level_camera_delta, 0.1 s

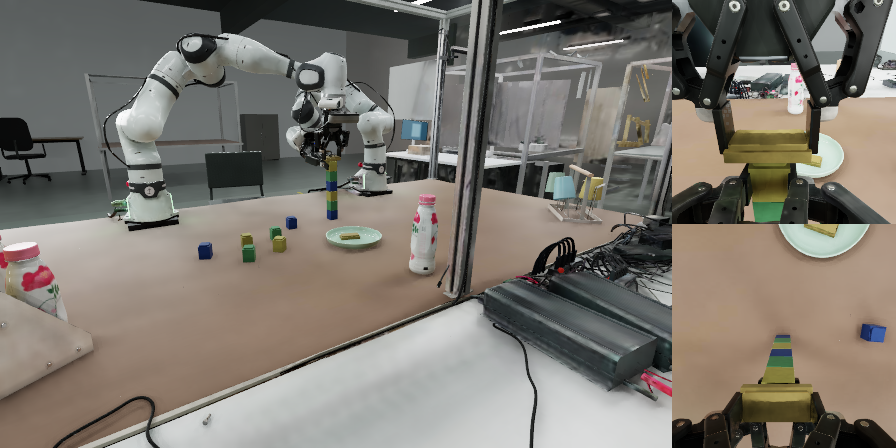R -18 143 1333, -3 100 6, -84 1 -54, 63. L -19 176 1335, 50 28 -82, -85 0 -52, 32. Camera 386, 0 29 96, 100 0 0

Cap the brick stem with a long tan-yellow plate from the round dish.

R497504501497501499460 L500503501501500500468
